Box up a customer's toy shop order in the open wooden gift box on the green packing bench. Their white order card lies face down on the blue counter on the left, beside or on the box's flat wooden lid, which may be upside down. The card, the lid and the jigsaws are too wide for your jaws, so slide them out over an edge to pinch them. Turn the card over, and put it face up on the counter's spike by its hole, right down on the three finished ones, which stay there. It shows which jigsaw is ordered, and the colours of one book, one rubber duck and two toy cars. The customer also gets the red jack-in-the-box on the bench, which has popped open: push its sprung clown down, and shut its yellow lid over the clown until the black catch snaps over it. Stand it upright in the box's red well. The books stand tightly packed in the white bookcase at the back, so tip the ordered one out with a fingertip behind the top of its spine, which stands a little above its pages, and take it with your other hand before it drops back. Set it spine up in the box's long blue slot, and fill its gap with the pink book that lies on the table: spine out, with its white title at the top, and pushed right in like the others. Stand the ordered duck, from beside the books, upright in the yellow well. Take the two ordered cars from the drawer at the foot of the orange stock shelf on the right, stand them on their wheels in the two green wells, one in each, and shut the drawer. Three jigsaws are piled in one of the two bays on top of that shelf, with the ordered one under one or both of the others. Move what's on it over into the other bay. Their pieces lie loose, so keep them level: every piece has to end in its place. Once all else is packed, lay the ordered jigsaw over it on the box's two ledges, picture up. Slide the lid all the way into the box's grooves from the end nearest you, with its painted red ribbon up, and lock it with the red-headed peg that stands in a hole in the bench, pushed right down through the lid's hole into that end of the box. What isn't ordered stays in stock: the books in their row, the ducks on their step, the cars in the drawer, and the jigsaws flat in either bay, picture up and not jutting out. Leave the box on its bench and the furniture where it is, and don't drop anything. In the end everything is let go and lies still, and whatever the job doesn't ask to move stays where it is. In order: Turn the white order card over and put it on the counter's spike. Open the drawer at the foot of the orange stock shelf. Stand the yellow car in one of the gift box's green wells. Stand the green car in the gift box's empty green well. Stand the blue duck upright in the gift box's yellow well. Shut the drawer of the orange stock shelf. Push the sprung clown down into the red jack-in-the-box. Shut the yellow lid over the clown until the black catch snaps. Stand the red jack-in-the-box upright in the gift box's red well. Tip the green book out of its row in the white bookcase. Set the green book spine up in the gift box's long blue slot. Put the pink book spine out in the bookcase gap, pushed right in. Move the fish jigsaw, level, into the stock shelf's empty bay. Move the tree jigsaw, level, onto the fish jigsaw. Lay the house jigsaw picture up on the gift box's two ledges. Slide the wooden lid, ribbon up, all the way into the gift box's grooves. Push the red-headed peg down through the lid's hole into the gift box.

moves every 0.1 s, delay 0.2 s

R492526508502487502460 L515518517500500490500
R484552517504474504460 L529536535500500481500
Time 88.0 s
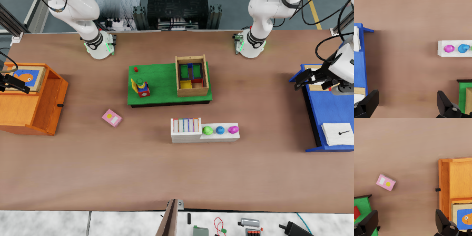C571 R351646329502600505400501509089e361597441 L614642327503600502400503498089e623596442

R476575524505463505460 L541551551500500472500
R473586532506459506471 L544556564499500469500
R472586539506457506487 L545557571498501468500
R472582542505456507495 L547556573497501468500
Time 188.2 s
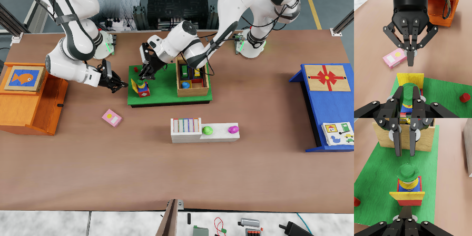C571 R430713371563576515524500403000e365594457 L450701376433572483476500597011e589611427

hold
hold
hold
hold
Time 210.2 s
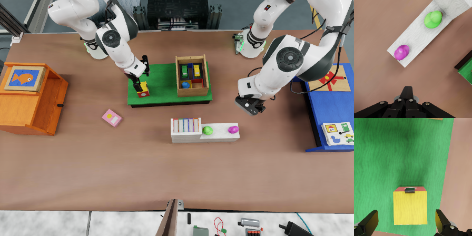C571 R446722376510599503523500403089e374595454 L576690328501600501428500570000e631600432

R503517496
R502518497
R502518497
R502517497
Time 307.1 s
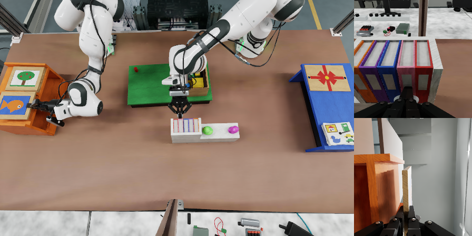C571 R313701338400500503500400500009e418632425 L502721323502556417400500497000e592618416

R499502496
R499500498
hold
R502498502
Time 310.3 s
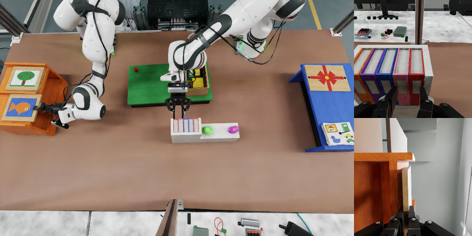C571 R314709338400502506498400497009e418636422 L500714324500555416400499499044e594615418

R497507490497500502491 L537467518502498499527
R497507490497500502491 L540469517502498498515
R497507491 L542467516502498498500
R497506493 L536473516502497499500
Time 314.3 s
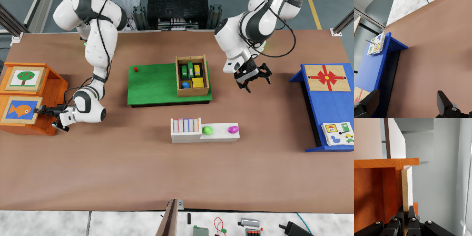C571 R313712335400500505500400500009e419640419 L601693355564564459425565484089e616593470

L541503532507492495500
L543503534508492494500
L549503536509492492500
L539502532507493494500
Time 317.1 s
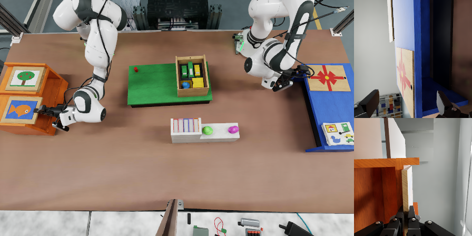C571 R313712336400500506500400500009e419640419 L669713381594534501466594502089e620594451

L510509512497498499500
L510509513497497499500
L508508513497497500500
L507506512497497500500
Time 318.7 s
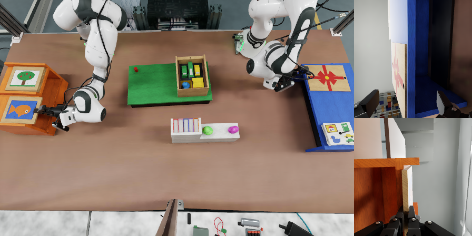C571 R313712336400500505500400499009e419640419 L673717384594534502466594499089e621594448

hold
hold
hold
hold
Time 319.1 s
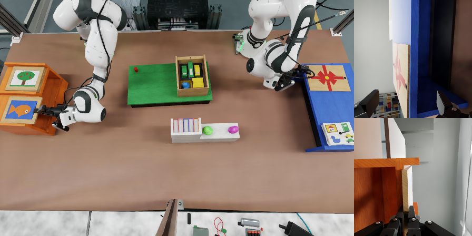C571 R313712336400500505500400499009e419640419 L673716384594534501466594498089e621594450

R501500499500500500527
R501500499500500500527
R501500499500500500527
R500498500500501501515
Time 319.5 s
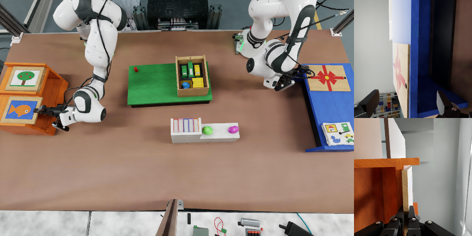C571 R313712335400500505500400499015e419640419 L673716384594534501466594498089e621594450

R499497501
R499496501
R499496501
R499496500
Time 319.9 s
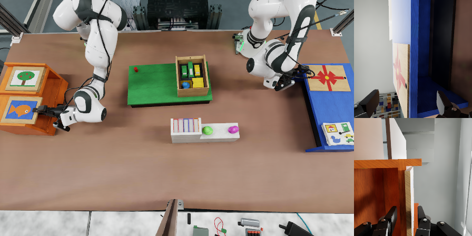C571 R313713335400501505499400499036e419640419 L673716384594534501466594499089e621594450

R499497500
R500497500
R500498499
hold
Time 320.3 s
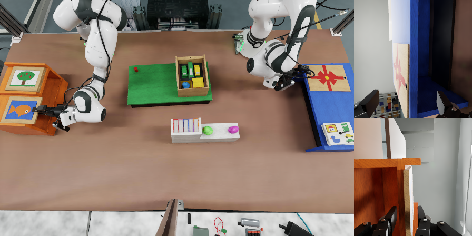C571 R313712336400500505500400499036e419640419 L673716384594534501466594499089e621594450

R507500499500500499500
R512500499
R515501500
R517502502500500498500
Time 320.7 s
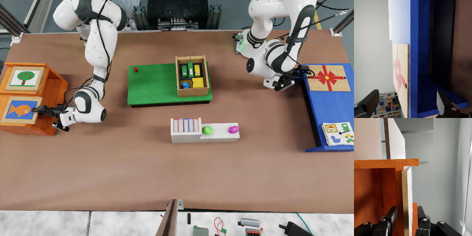C571 R313712335400500505500400499036e419641419 L673716384594534501466594499089e621594450

R517503504
R516503505500500497500
R513503508500501490500
R510503510499501482500
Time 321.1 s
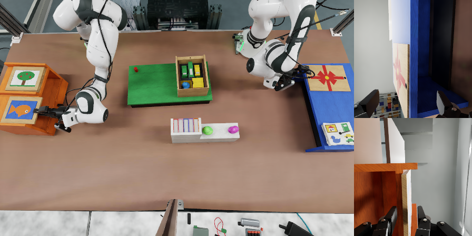C571 R317711333400499504501400499036e419640420 L673716384594534501466594499089e621594450

R507503512499501476500
R505505514499501471500
R504507519499502468500
R506511522499502467500
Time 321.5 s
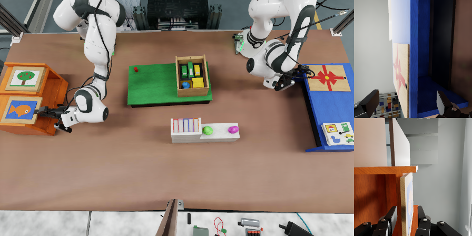C571 R318710331401510503490401499036e416633422 L673716384594534501466594499089e621594450

R507513521499501474500e469453523
R509514519499501481500e480469518
R510515516500500488500
R511515513500500492500
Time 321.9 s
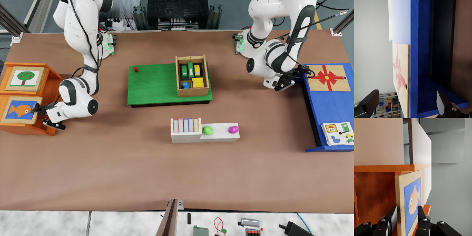C571 R317708333405530504470405500036e408622425 L673716384594534501466594499089e621594450

R510514511500500495500
R509512510500500495500
R506508508500500496500
R503504505
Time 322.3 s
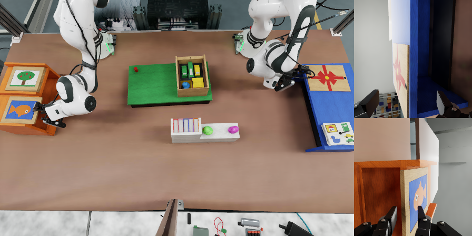C571 R318711335407535504465406500036e406618427 L673716383594534501466594499089e621594450

R500502502
hold
hold
hold
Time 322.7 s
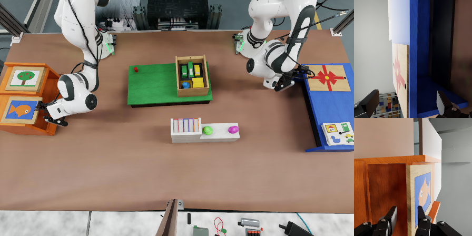C571 R319712337407537504463407500036e407618428 L673716383594534501466594499089e621594449

R500500500500500499464
R500501500500500500464
R500501500500501500466
R500500500500500500483
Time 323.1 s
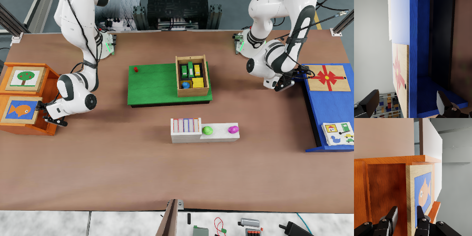C571 R319712337408538503462407500026e407618428 L673716383594534501466594499089e621594449

hold
hold
hold
hold
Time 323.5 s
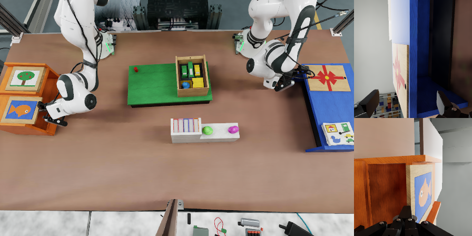C571 R319712337408538504462408500000e406618428 L673716383594534501466594499089e621594449

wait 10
R493500500
R486499500
R487499500
R485499499
R485499498
R485499498
R487499498
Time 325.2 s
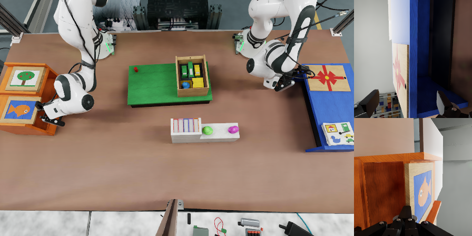C571 R316712338408539505461408501000e405618427 L673716383594534502466594499089e621594449

R487498498
R488496498
R490496498
R489495498
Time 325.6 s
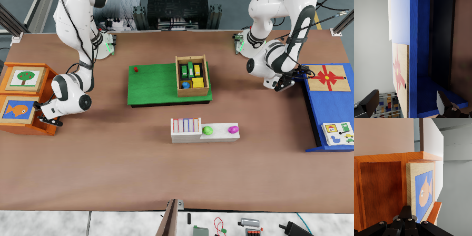C571 R313713338408539505461408501000e404618426 L673716383594534502466594499089e621594449

R488495498
R490495497
R492496497
R494497497
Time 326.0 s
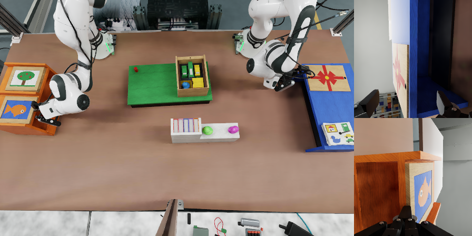C571 R311712338408539505461408501000e404617426 L673716383594534502466594499089e621594449

R495497497
R496497497
R496497498
R497498499
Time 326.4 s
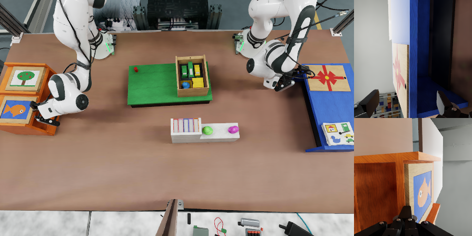C571 R310712337408539504461408501000e404617426 L673716383594534502466594499089e621594449

R497498500
R497498501
R511479502500500501540
R525459503500500500540
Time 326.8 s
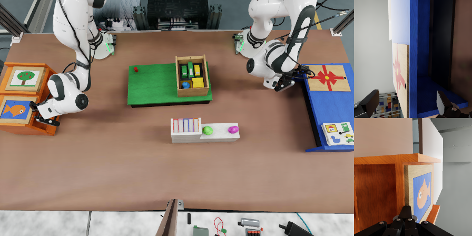C571 R310712337408539504461408501000e404617427 L673716383594534502466594499089e621594449

R524457518500501497540
R520464532500501493540
R510476544500501490540
R504492541501501490540e457462541
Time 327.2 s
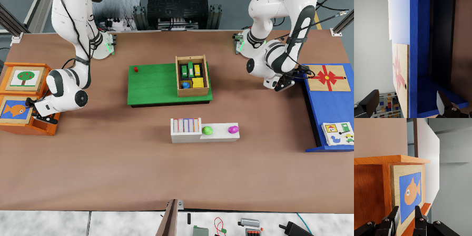C571 R313702338407537503463407501034e402613432 L673716383594534502466594499089e621594449

R501499543501501488537e454466542
R500499543501501489524
R499493545500501490512
R502492535500500493500
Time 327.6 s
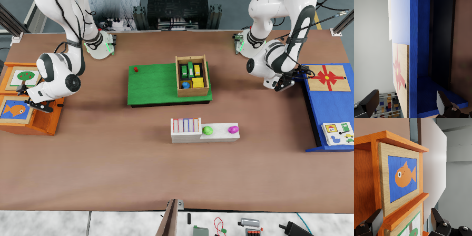C571 R312697350411546503454411501084e392602445 L673716383594534501466594499089e621594449

R502489534499500494500
R502483537498501494500
R498475542497501494500
R499470535495501497500
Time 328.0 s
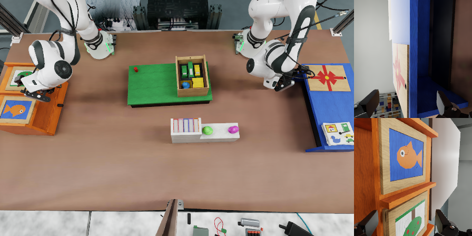C571 R310699361417556505444417498089e387598457 L673716383594534501466594499089e621594449

R495469536494501495500
R492473538494501490500
R491477536495501489500
R487483529495501484500
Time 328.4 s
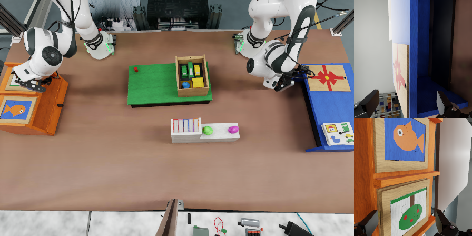C571 R306696372423563505437423498089e391599468 L673716383594534501466594499089e621594449

R485489521495501481500
R482495511494501477500
R480499504494502475500
R480503498495502473500
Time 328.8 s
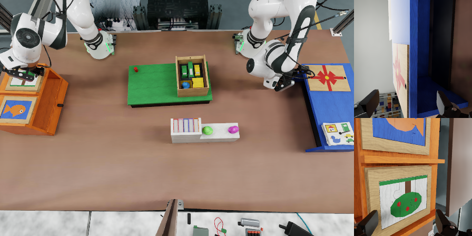C571 R298695382437578505422437499089e390599477 L673716383594534501466594499089e621594449

R481506493496501472500e455486488
R481507486496501471500
R479506483496501470500
R478505482497502470500
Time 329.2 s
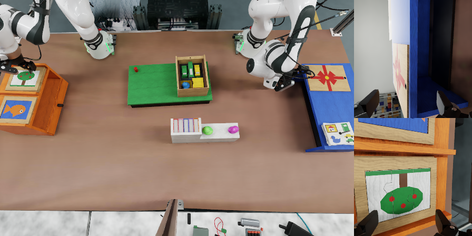C571 R291698387456590503410456501089e382597477 L673716383594534501466594499089e621594449

R477503482498502470500
R477502481498501470500
R478500480497501471500
R485496479497501479500
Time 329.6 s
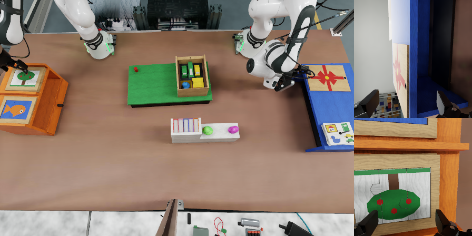C571 R283704388484599502401484503089e367594469 L673716383594534501466594499089e621594449

R490497478497500483500
R497497477497500486500
R500496478496500488500
R501494480496500490500
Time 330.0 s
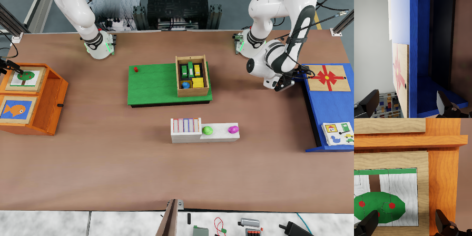C571 R276709388504600503400504504089e355594460 L673716384594534502466594499089e621594449

R502492481496500492500
R504491481496501494500
R506491481495501495500
R507491481495501496500
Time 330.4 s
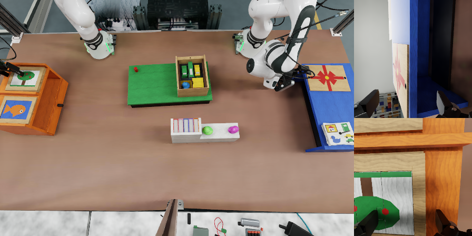C571 R274713388511599503401511503089e350595455 L673716384594534502466594499089e621594449

R507492481495501497500
R507493481495501497500
R507493481495501497500
R507493481495501497500
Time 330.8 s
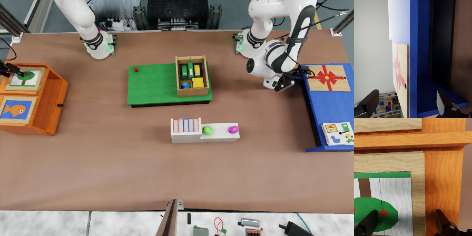C571 R274714388512599503401512504090e350595455 L673716383594534502466594499089e621594449

R507493481495501497500
R507493481495501497500
R505493483496500498500
R503492486
R500492490
R499493495
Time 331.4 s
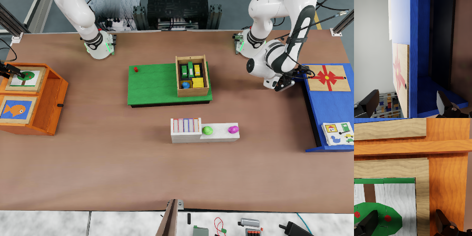C571 R276714385514599500401514504090e349595454 L673716383594534502466594499089e621594449

R499496499
R500498502
R501499503
R502499503
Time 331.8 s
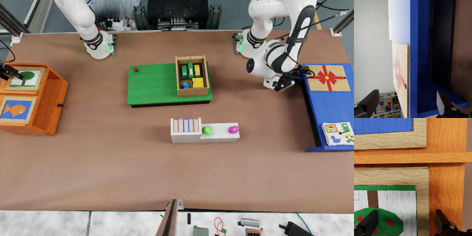C571 R276712382514599499401514503090e349595454 L673716383594534502466594499089e621594449

R501499503
R501499503
R500499502
R500499502
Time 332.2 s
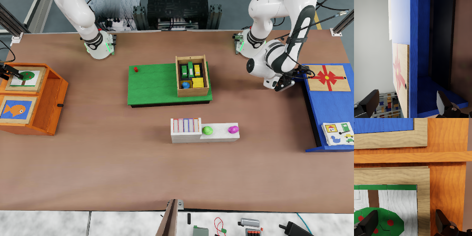C571 R276712383514599499401514503090e349595454 L673716383594534502466594499089e621594449

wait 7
R504499500
R509499500
R513499500
R517499500
R521499499
R523500499
